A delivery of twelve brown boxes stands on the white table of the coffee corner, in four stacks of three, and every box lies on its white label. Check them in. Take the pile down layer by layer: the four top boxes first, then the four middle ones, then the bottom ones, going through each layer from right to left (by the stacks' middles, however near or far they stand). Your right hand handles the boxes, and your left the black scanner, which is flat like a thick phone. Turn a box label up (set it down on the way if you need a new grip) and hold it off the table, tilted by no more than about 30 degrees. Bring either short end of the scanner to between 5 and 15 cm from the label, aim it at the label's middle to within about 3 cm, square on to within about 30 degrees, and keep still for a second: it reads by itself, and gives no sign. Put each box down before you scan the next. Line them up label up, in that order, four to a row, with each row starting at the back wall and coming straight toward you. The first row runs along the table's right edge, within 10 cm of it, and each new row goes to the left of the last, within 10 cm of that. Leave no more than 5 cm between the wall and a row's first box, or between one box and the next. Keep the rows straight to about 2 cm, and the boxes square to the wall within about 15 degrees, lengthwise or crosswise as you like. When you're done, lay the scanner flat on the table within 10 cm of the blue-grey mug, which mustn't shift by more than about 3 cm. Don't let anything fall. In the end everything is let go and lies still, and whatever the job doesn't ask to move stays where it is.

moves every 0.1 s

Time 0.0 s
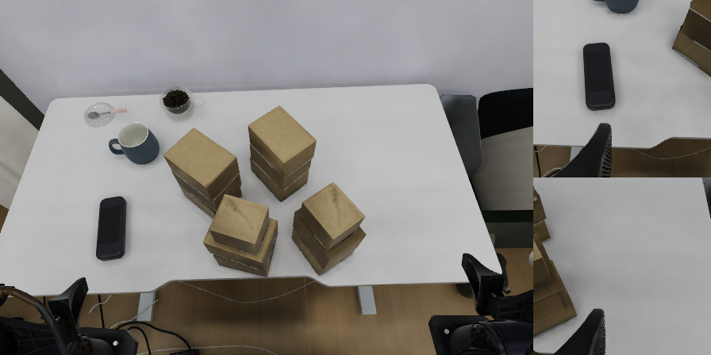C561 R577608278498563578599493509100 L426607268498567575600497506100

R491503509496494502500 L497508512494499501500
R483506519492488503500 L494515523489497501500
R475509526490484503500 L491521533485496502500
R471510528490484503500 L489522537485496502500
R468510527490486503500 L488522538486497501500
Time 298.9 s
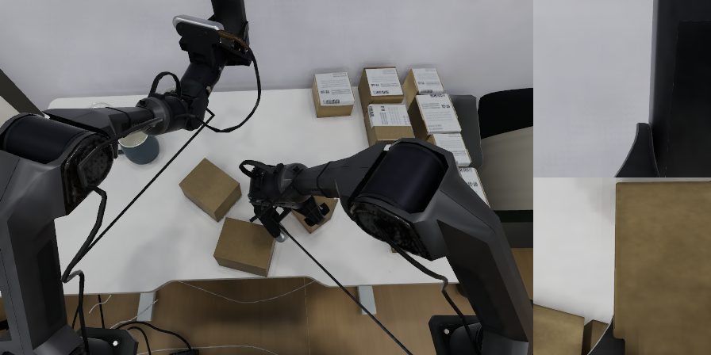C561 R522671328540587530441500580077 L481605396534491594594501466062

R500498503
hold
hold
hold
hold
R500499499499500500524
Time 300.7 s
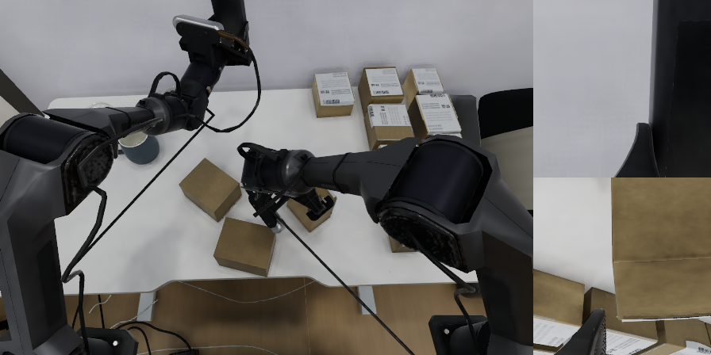C561 R521656328540586530443497582099 L481605396534491594594501466062

R502490496500521507500
R504497496501524508500
R505500498501526508500
R504501499501526508500
R503502499501526508500
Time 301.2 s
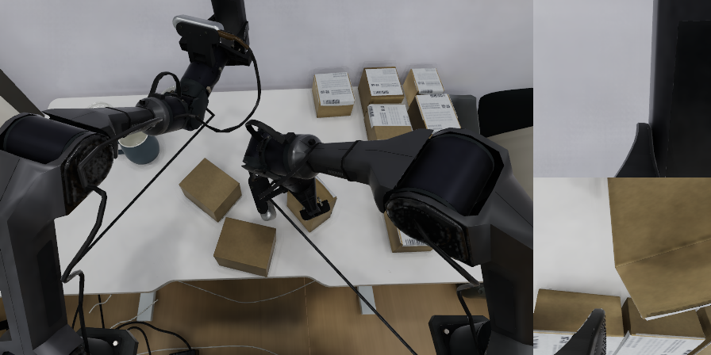C561 R522654326539590519471492595099 L481605396534491594594501466062

R503502499501526508500
R503503499501527508500
R503503499501527507500
R502503499501527507500
R502503499501527507500
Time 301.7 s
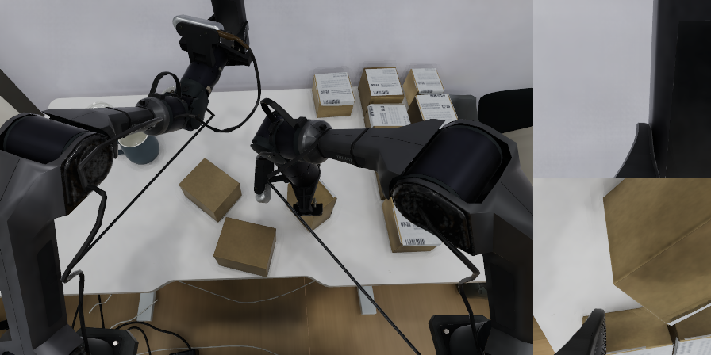C561 R524655326535593508507489599099 L481605396534491594594501466062

R502503499501527507500
R502503500501527506500
R502502500501526506500
R501502500500526506500
R501502500500527506500
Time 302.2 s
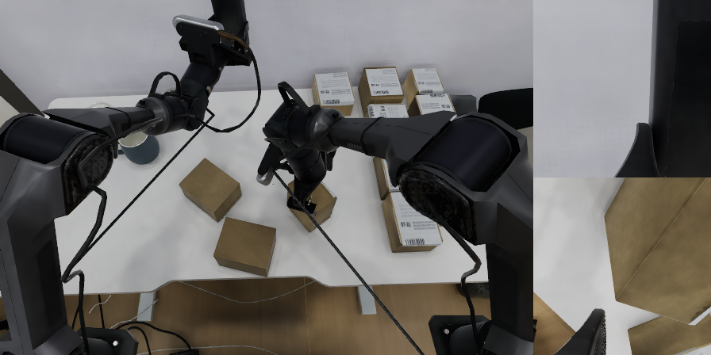C561 R525656325530595498541489591099 L481605396534491594594501466062

R501501501500527506500
R500500501500527506500
R500500501500527506500
R499499502500527506500
R499498502499527506500
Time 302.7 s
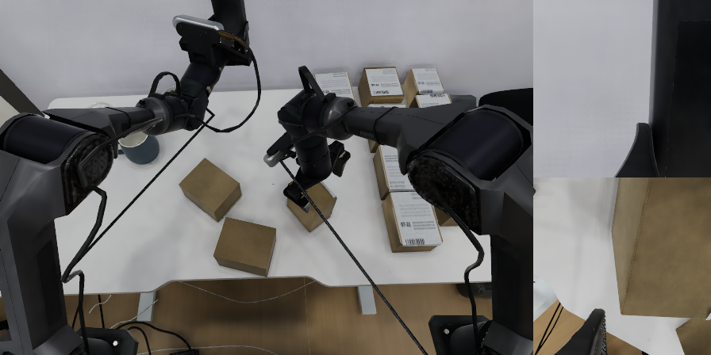C561 R526656325522597489571492570099 L481605396534491594594501466062

R499498503499527505500
R498498503499527505500
R498498503499527505500
R498498503499527505500
R498497503498527504500
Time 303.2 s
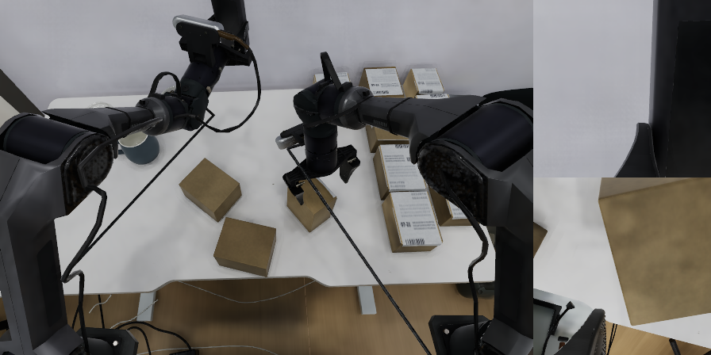C561 R527656325512597481591497541099 L481605396534491594594501466062

R498497504498527504500
R499497504498527504500
R499497504497527504500
R498496504497527504500
R498496504497527504500
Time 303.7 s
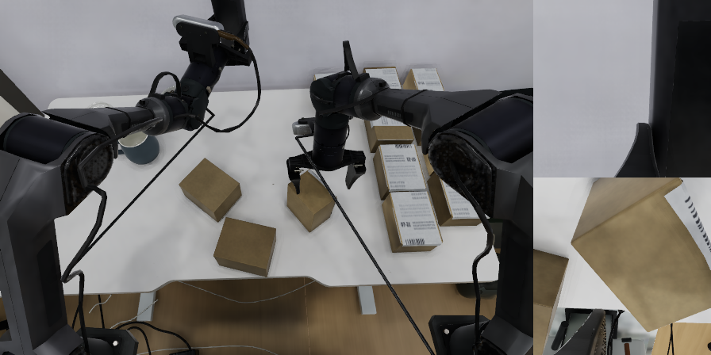C561 R527655326501597476600501506099 L481605396534491594594501466062

R498496504496527503500
R499497504496527503500
R499497504495527503500
R499497504495527503500
R499496504495527503500
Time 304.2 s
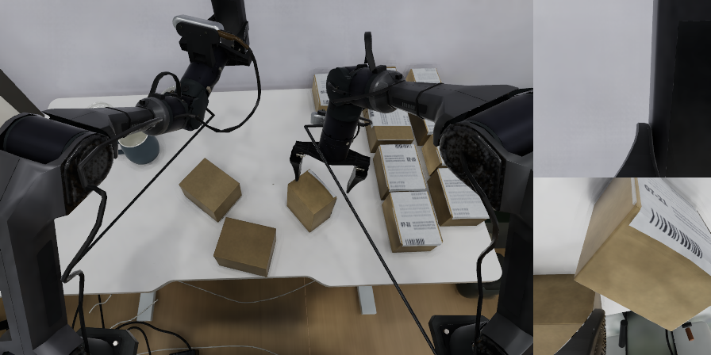C561 R526653328489596473596503471099 L481605396534491594594501466062

R499496504495527503500
R499497503495527503500
R499498504494527503500
R499498505494527503500
R499497506494527503500
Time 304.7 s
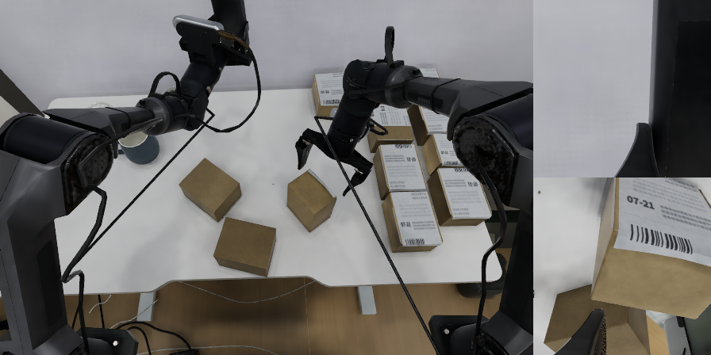C561 R526652329477593472580501440099 L481605396534491594594501466062

R499497506495527502500
R499497506495527502500
R499499505496519502500
R499500503498511502500
R499501502499506501500
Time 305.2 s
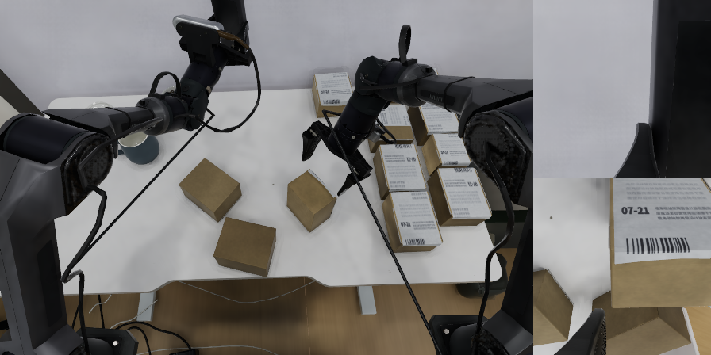C561 R526651331470592474562498422099 L481605396534491594594501466062

R499501501500503501500
hold
hold
hold
hold
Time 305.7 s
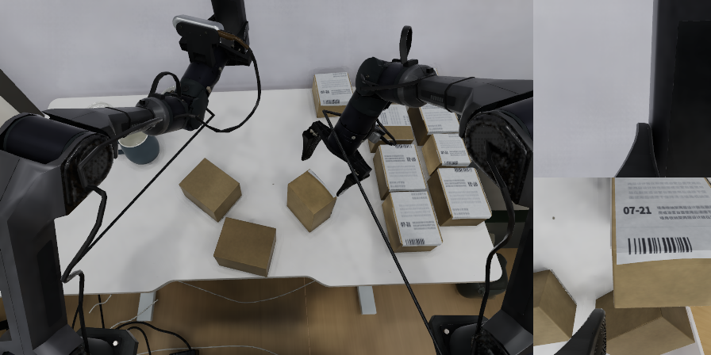C561 R526651331468591474561499421099 L481605396534491594594501466062

hold
hold
hold
R499512500
R497523499
R495533498
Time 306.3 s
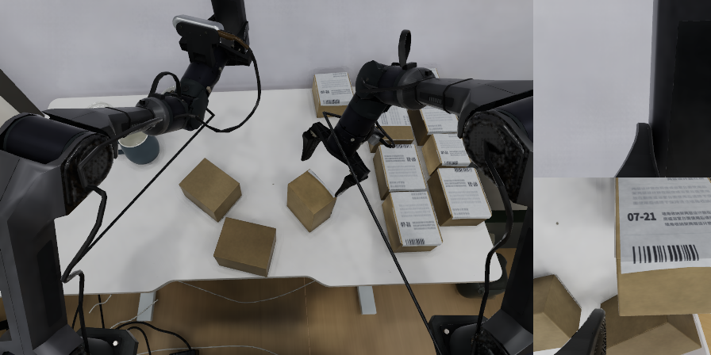C561 R525654332468591476559500419099 L481605396534491594594501466062

R494538495
R492539494
R491538493
R490537492
R490537492
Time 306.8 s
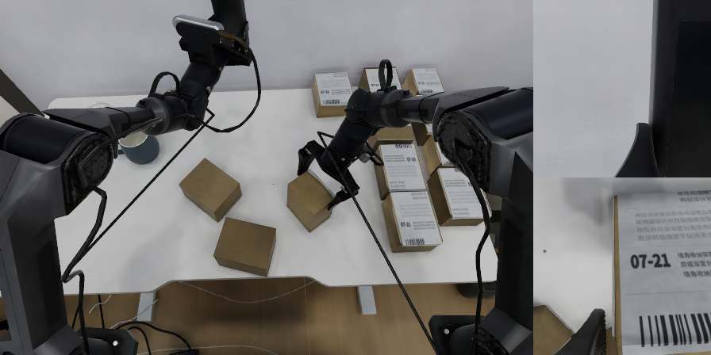C561 R523668330467591476558499419099 L481605396534491594594501466062

R493526494
R495515495
R497507496499498500461
R498504496499498500461
R498504496499498500476
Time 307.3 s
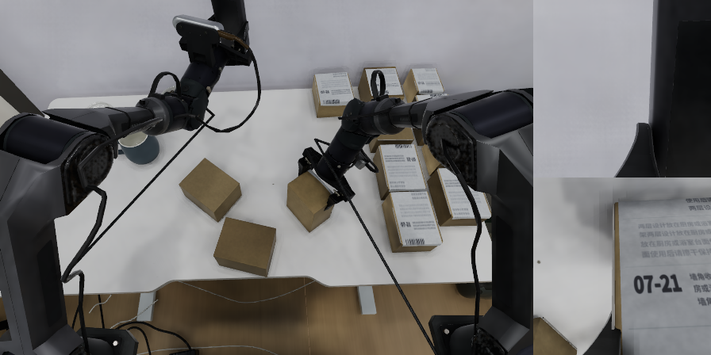C561 R522672330467591476558500419080 L481605396534491594594501466062

R498504496499498500481
R498504496499498500481
R498504496499498500481
R499491498501497499490
R500479500503496499490
R503475506510494497490
R508473514517493496490
R511475521522492496490
